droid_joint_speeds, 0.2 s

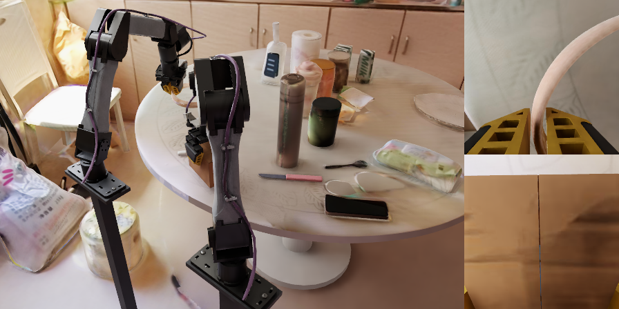R joints 51 107 81 -63 -1 -23, 221 13 83, 2 3 -100, 96 -28 1, 72. L joints 14 116 96 -59 -4 -14, 414 378 93, 16 11 -98, 48 -88 -2, 9. Camera -427 -637 730, 61 54 -57, 66 -75 0

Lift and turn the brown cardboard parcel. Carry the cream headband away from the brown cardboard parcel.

[0.06, 0.08, 0.09, -0.02, -0.03, -0.29, 0.40, 0.24, 0.28, 0.48, -0.22, 0.00, 0.06, 1.00]
